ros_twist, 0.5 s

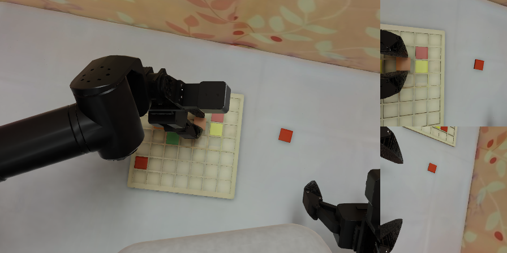R 277 -232 110, 57 7 -82, 14 -99 1, 92. L 364 35 30, 0 -41 -91, -100 -2 1, 23. Camera 169 27 1013, 18 3 -98, 14 -99 0

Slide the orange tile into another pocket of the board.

right_twist: {linear: {x: 0.000, y: 0.000, z: 0.000}, angular: {x: 0.00, y: 0.00, z: 0.00}}
right_gripper: {position: 0.092}
left_twist: {linear: {x: 0.024, y: 0.032, z: -0.014}, angular: {x: 0.00, y: 0.00, z: 0.00}}
left_gripper: {position: 0.020}
